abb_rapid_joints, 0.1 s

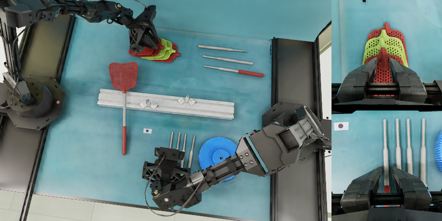R joints 33 44 -15 -27 85 132, -157 -40 14, 58 -4 -81, -4 -100 2, 19. L joints 50 28 17 -69 41 111, 287 57 33, -11 -70 -70, -99 14 2, 20. Camera -239 -27 897, 29 2 -96, 11 -99 1
T_ROB_R: MoveAbsJ [33.4,43.9,-15.3,-27.4,85.3,132.3], vmax, fine, tool0;
T_ROB_R: g_MoveTo 18.5;
T_ROB_L: MoveAbsJ [49.7,27.7,16.9,-69.5,41.0,110.6], vmax, fine, tool0;
T_ROB_L: g_MoveTo 20.4;

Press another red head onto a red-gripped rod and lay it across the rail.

T_ROB_R: MoveAbsJ [33.4,43.9,-15.4,-27.4,85.3,132.3], vmax, fine, tool0;
T_ROB_R: g_MoveTo 18.3;
T_ROB_L: MoveAbsJ [49.6,27.8,16.9,-69.4,41.2,110.8], vmax, fine, tool0;
T_ROB_L: g_MoveTo 19.5;
